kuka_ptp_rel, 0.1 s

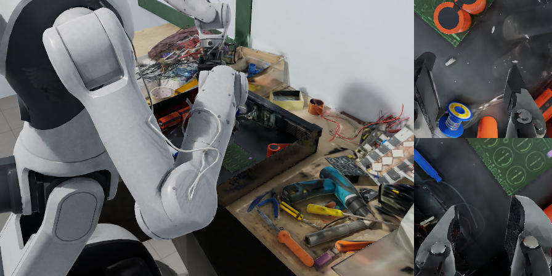R joints -67 -43 53 -125 -41 -13 73, 315 -96 135, 20 46 -87, 91 -42 -1, 41. L joints -5 -55 21 -85 65 -57 5, 386 85 145, -21 -41 -89, -80 59 -9, 54. Camera -94 -885 764, 35 74 -58, 90 -44 -1

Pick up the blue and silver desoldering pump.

R: PTP_REL {A1 1.07, A2 0.49, A3 -2.76, A4 -0.58, A5 0.24, A6 -1.11, A7 -0.61}
R: GRIP(32.2)
L: PTP_REL {A1 -1.34, A2 -3.20, A3 2.46, A4 3.66, A5 7.21, A6 0.30, A7 8.18}
L: GRIP(42.4)
